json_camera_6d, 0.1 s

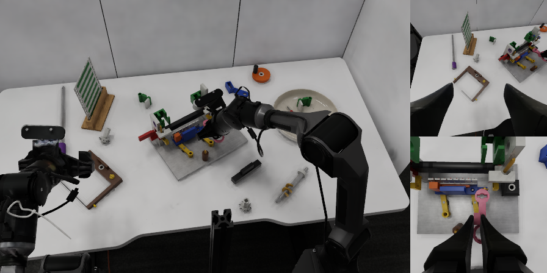R 22 -19 1152, -26 18 95, 84 -45 31, 8. L -291 44 873, 3 -20 98, 100 2 -2, 73. Camera 1039, 0 -57 -82
{"right": {"position": [0.022, -0.019, 1.152], "rotation": [-0.483, -0.875, 0.032, 0.837, -0.450, 0.311], "gripper": 0.008}, "left": {"position": [-0.291, 0.044, 0.873], "rotation": [0.019, -0.980, -0.199, 0.999, 0.024, -0.022], "gripper": 0.073}}

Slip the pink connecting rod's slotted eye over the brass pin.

{"right": {"position": [0.019, -0.023, 1.163], "rotation": [-0.473, -0.881, 0.022, 0.837, -0.442, 0.323], "gripper": 0.000}, "left": {"position": [-0.291, 0.044, 0.873], "rotation": [0.017, -0.980, -0.198, 0.999, 0.022, -0.023], "gripper": 0.072}}
